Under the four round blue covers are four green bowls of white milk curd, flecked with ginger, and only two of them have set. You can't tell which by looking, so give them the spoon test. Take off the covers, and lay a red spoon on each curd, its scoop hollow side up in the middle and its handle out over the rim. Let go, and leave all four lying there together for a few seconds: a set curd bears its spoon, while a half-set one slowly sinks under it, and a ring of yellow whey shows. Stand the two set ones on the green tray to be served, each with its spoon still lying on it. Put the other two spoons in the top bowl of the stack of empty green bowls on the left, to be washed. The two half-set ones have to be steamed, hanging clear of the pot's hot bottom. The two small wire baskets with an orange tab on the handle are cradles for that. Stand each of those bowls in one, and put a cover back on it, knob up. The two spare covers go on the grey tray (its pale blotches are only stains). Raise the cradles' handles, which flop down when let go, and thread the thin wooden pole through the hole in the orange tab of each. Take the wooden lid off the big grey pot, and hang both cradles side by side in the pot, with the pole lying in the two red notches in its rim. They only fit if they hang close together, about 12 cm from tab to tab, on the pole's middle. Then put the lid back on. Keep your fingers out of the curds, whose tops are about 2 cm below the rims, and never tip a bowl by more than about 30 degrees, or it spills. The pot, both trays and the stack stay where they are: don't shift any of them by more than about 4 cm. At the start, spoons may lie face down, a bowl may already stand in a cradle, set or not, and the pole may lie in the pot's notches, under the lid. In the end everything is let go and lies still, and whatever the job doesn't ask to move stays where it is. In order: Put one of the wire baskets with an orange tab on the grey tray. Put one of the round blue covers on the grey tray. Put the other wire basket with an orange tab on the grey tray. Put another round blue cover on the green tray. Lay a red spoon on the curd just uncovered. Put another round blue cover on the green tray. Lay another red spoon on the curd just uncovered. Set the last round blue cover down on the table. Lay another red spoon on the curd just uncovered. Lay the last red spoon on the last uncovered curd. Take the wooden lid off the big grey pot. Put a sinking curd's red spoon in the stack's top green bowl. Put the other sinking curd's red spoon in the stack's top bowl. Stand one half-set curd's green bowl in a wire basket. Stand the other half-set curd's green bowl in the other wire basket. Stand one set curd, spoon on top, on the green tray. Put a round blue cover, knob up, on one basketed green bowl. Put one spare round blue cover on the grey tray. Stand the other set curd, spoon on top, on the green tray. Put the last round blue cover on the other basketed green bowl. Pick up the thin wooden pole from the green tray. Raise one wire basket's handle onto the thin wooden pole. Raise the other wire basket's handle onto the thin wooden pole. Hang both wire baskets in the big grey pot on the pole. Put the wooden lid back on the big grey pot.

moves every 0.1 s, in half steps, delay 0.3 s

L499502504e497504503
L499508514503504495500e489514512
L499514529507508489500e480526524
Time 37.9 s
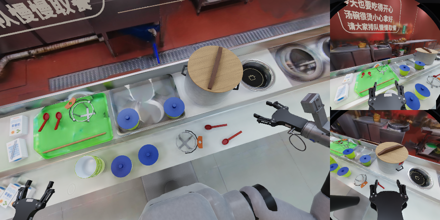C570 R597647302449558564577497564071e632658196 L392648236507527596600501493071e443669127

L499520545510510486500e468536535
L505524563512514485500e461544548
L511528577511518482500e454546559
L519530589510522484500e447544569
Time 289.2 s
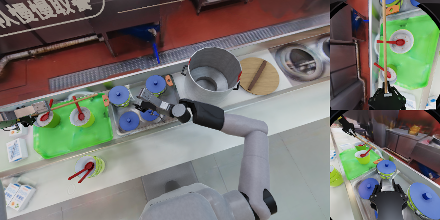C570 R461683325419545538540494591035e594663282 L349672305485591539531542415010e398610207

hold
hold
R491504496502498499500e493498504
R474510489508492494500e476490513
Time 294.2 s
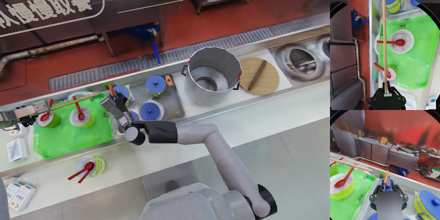C570 R437675334452525584584484553022e548673280 L349672305485591539532541415010e396614206

R504500499497502505500 L509498506
R502498499497502505500 L511500507
R502498500497504505500 L513500507
R502498500 L513500505
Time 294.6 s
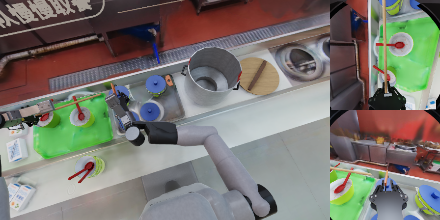C570 R440675335455526586588494548022e548675278 L353673305485591538532541414010e396614205

L511500505
R504500501499502504500 L509500504
R504500501 L507500506
R504498501497502503500 L505498505
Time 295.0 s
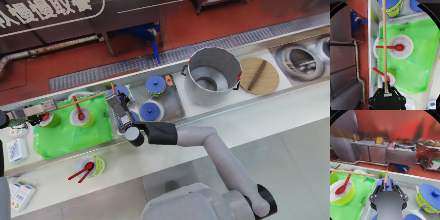C570 R440675335456526586588497547022e547676278 L355674306485591538532541414010e396614205

R503496503 L507498504
R502498500 L507498506
Re498512491 L503498505
R500500498500502502478e496512491 L503498505
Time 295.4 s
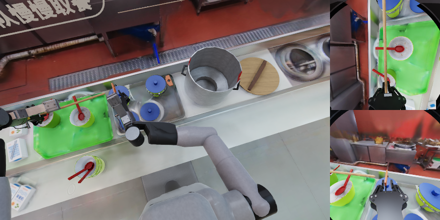C570 R440675335456526586589499546022e547676278 L357674307485591538532541415010e396614205

R500500498500500502478 L505498503
R500500500500500502489 L507500504
R502500500500500502495 L505498505
R502500500500500500495 L505498505
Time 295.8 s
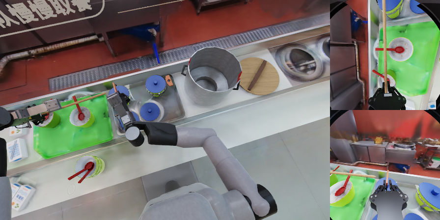C570 R441675335457526586589499545009e547677277 L358675307485591538532541415010e396614205

R502500500500500500495 L505498505
L507498504
L507498506
L507498506
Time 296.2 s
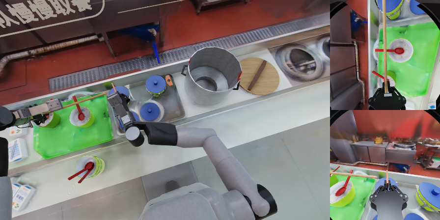C570 R441675335456526586589500545006e547678277 L359675308485591538532541415010e396614205

L503498505
L503498503
L501498502
L501496502
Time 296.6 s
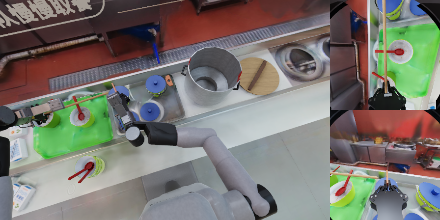C570 R441675335456526586589500545006e547678277 L360675308485591538532541415010e396614205

L500496502
L500496502
L498496501
L498496501
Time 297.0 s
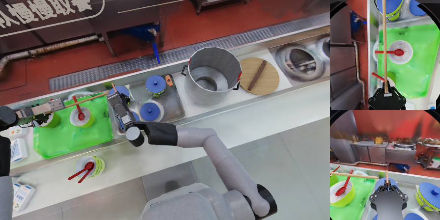C570 R441675335456526586589500545006e547678277 L360675308485591539531541415010e396614205

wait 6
L511498505
L522498510
L532498512
L526498511
L524498510
L526498511
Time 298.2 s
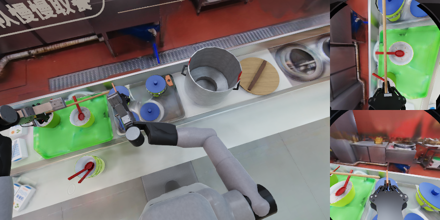C570 R441675335456526586589500545006e547678277 L362675309485591539532542415010e396614205

L528498511499502498492
L524498510
L521500507
L523504506
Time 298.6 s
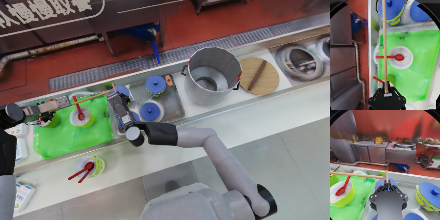C570 R441675335456526586589500545006e547678277 L366675311485591539532541415010e396613206

L529502509
L532500512496500499492
L534500513
Re496508493 L525500508
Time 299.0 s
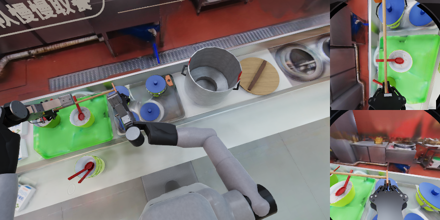C570 R441675335456526586589500545006e547678277 L370675312486591538532541415010e397612207

Re496508493 L523504506496502499492
L529502509
R495500497 L532502512497500497492
R495500497 L532504510495500497492
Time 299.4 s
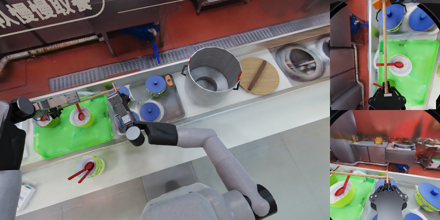C570 R441675336457526586589499545006e547678276 L375674314486592537532539414009e398611209

R497500497 L532504510494502499492
R497500497 L532504512494502499492
R497500497 L532504510
R497500497 L523504508
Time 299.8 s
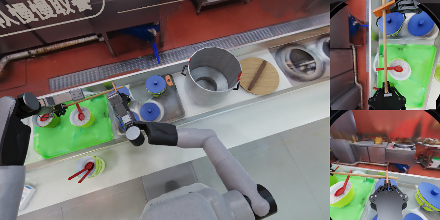C570 R441675336457526586589500545006e547679276 L380674316487593535533537413010e399610212

R497500497 L525504506496500499492e513488516
L529504509494500499492e515486520
L528498511
L529500509496500499492
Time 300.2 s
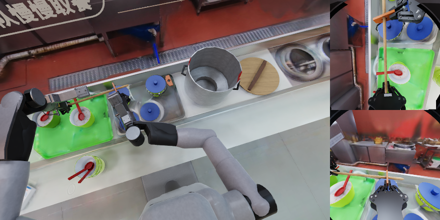C570 R441675335457526586589500545006e547679276 L385675318488594532533535412010e401609215

L532502510
L532502512494502499492
L532504510494502499492
L532502510497500497492
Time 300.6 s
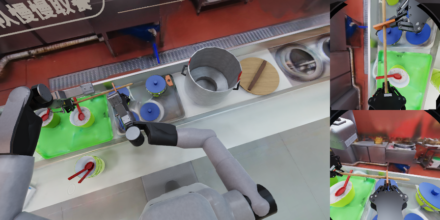C570 R441675335457526586589500545006e547679276 L391674320488595530533532411009e404607218

L531504510
L531504510
L532504510497500497492e516488517
Re498508493 L534504511e518488519
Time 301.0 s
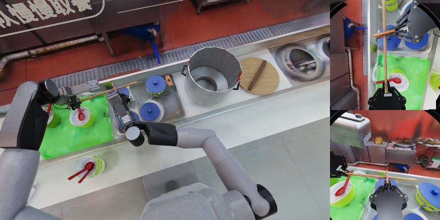C570 R441675335457526586589500545006e547679276 L396674322490595528534530411009e406607222

Re498508493 L526500511
L528500511499502498492
L532502512
L532504510
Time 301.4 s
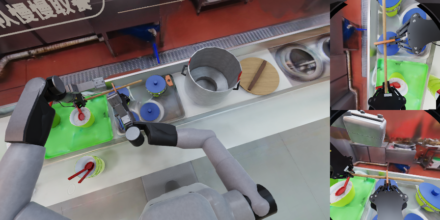C570 R441675335456526586589499545006e547679275 L402675324491596527534528410010e409605225

L532506510499500496492
L532508510502500492492
L532508510502500492492
L532508510502500492492
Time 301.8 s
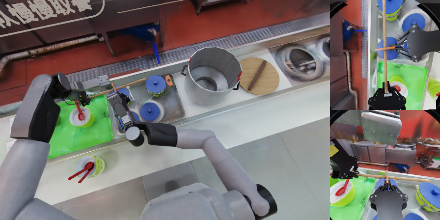C570 R441675335456526586589500545006e547680275 L407675326493596526534527410009e410605227

L532508512502502490492
L532508512502502490492
L532506510502500492492e507496506
L527506509501500494492e509492504
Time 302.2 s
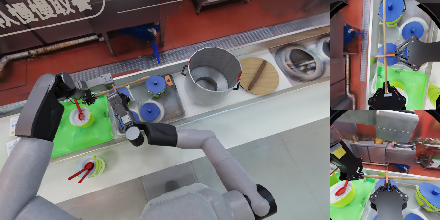C570 R441675335456526586589500545006e547680275 L413676328498596528536527411009e411606228

L521504507503500497492
L523504508503500495492
L527504507501502494492
L525506506501500494492
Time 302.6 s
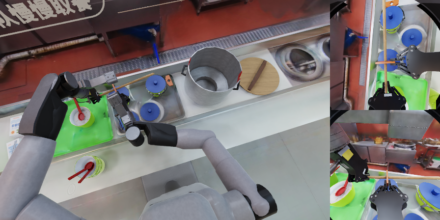C570 R441675335456526586589500545006e547680275 L418677331503595530537527411009e412606230

L517506504
R500500500500500500535 L508506500
R500500500500500500535 L504504499
R500500500500500500528 L504504499
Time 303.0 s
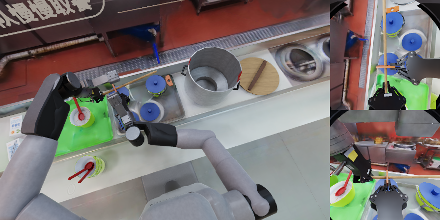C570 R441675335456526586589500545006e547680275 L422677332506595532538527412009e412607230

R500500500500500500509 L504504499
L504504499
L504504499
L504502499
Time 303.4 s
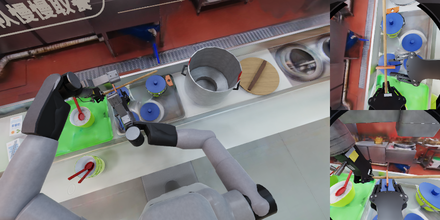C570 R441675335456526586589500545039e547680275 L422677332506595532539527412009e412607230

hold
R503498495500498500500
R507496489500494500500
R509496488500494500500
R508498494
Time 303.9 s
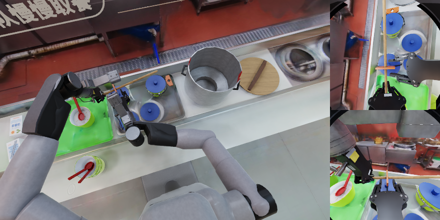C570 R441675335456526586589500545040e547680275 L423677332507595532539527412009e412607230

R506498493500496500500
R506498491500494500500
R508498492
R508500494500496500500
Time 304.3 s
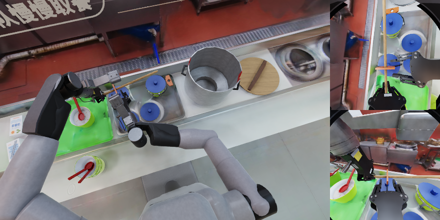C570 R442674333453526585587500548040e549680275 L423677332507595532539527412009e412607230

R506500493
R508500494500496500500e510510494
R506498493
R507500498498498500500
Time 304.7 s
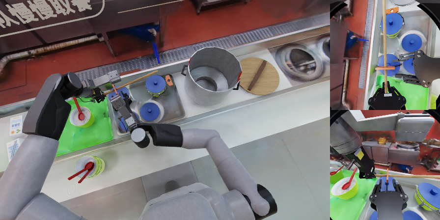C570 R443673331451526583586500551040e552681276 L423677332507595532539527412010e412607230

R505498497500498500500
R505498497500496500500
R503498495
R505498495
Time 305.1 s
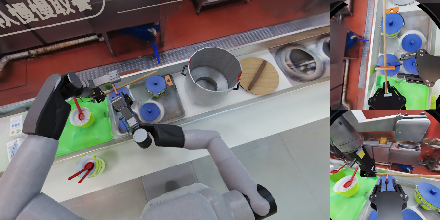C570 R443673330449526582585499553040e553682275 L423677332507595532539527412010e412607230

R505498495500498502500
R505500497
R505500497500498500500
R505498495500496500500
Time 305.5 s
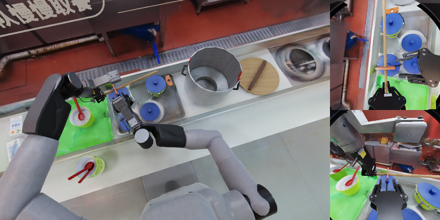C570 R444673329447526581584499555040e555682275 L423677332507595532539527412010e412607230

R505498495
R504500499e502510492
Re498510491
hold
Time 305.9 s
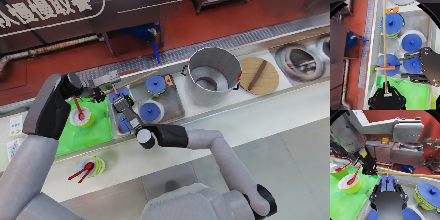C570 R445672328445526580582500557040e556682275 L423677332507595532539527412010e412607230

hold
hold
hold
hold
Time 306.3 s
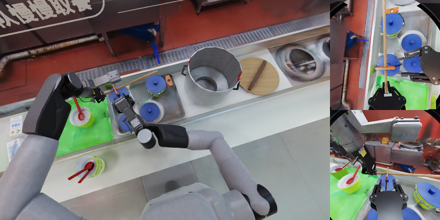C570 R445673328445526580582500557040e557684274 L423677332507595532539527412010e412607230

R500498500499500504500e500502498
R504494501495502511500e503508495
R511490507488508522500e505514487
R520488511483512533500e507522481
R529486516481516543500e511528474
R542488523477520550500e512534468
R556492531474524553500e514536462
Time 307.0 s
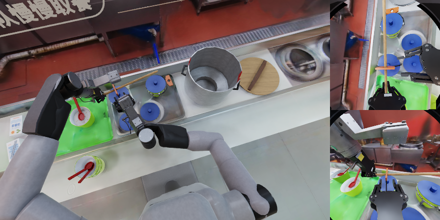C570 R446671329445524580584512554040e557686273 L423677332507595532539527412010e412607230

R570498534474528555500e515538458
R583504538473532557500e516536454
R593512540473534559500e516536453
R604520539473536557500e517534451
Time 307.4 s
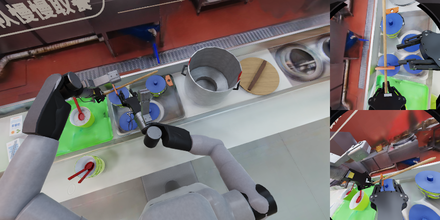C570 R455667334450517585579549536040e559692266 L423677332507595532539527412010e412607230

R609530534474536553500e517530451
R610536530478536548500e516526453
R605538525481536543500e515522456
R595538516482532537500e512518462
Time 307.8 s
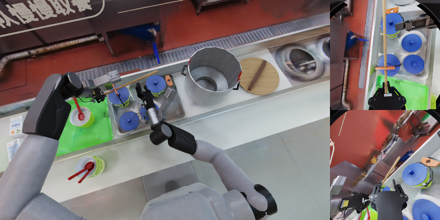C570 R475668342466515593556583507040e563698257 L423677332507595532539527412010e412607230

R580536510486528530500e510514468
R561528505490520522500e508510475
R537518501493512513500e506506485
R516508500497506505500e501502494
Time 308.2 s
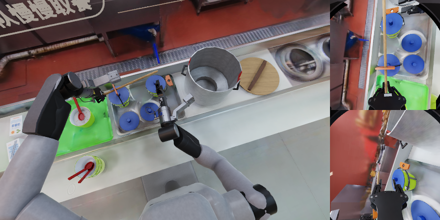C570 R495674346484519597528595486040e565702249 L423677332507595532539527412010e412607230

R504502501
hold
hold
hold
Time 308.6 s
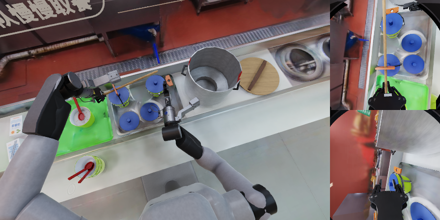C570 R501677347489522597520596481040e566704246 L423677332507595532539527412010e412607230

R513530505498508500500e499504487
R536582511492520500500e492512465
R543602509488524499500e490514458
R524564502492512498500e494508476
R504518499
hold
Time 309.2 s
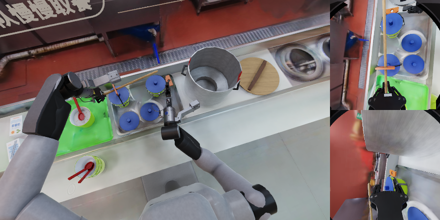C570 R506686348498524597517596477040e565705243 L423677332507595532539527412010e412607230

hold
hold
R501504511
R505508522
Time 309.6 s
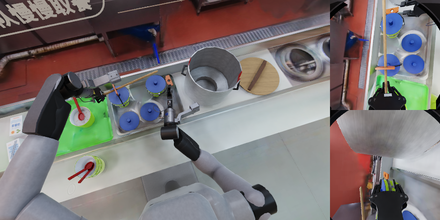C570 R508691349501526597517595474040e565705241 L423677332507595532539527412010e412607230

R507508531
R506506524e514492526
R504502524501498494500e519490532
R501498529503496488500
R500496533503496486500
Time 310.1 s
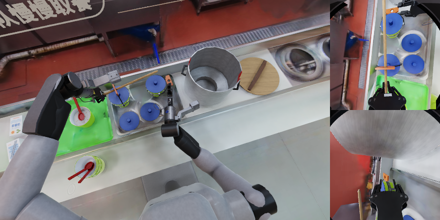C570 R508692352501526596517595474040e565705243 L423677332507595532539527412010e412607230

R500498523502496490500
R499488510507492481500
R498478501510488469500
R494472499511488466500
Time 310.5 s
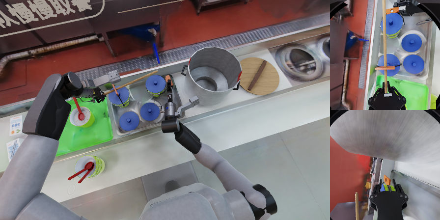C570 R508692357500525597523594476040e567703248 L423677332507595532539527412010e412607230

R494470499511486466500
R490472498511486466500
R492472498511488466500
R486474497511486466494
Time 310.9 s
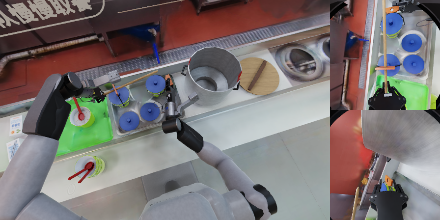C570 R507688358497520598544589484040e572701251 L423677332507595532539527412010e412607230

R486472497511486466494
R487474495511486466500e516492510
R485474494511486466500e515494508
R483480494508488467500
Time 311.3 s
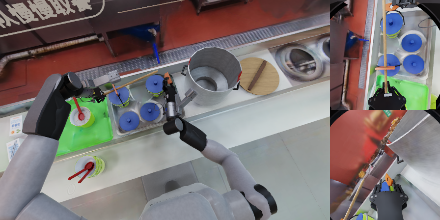C570 R505683357491515599565576495037e577699255 L423677332507595532539527412010e412607230

R483480494511486466500
R479480493511486466494
R481482493511486466494
R477484492511486466500
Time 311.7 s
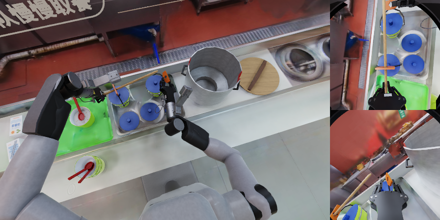C570 R501679356485511598582557506035e580697258 L423677332507595532539527412010e412607230

R479484493511486466500e509488513
R475486492511486466493e507490512
R477490492510488468493
R477492492510486468495
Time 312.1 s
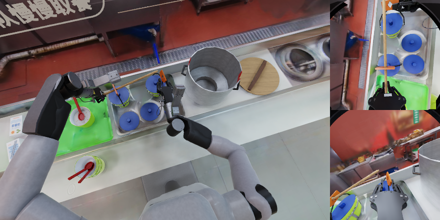C570 R497677354477509597592534518029e584693262 L423677332507595532539527412010e412607230

R477492492510486468500
R484492496508490475500
R486494497506494483500
R494496499504498493478
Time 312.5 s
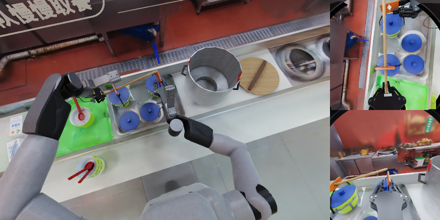C570 R492675352470509595595510529023e585691265 L423677332507595532539527412010e412607230

R498498500500498498478
R502500500500500500489
hold
R502500500500500498495
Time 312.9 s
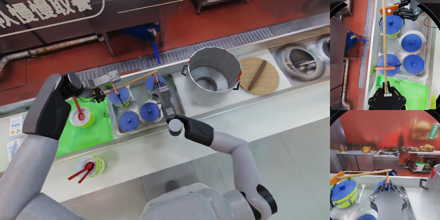C570 R490674352467509594594500533009e586688267 L423677332507595532539527412010e412607230

R500500500500500498495
R505490503
R507480504
R509478504
R512482509
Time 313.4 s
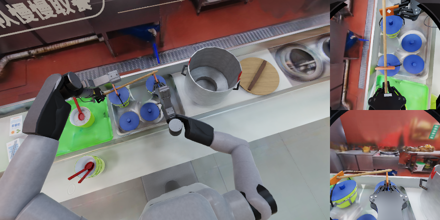C570 R490674352467509594594500533006e586688267 L423677332507595532539527412010e412607230

R517488513501498502495
R519490513
R522490512
R516492508
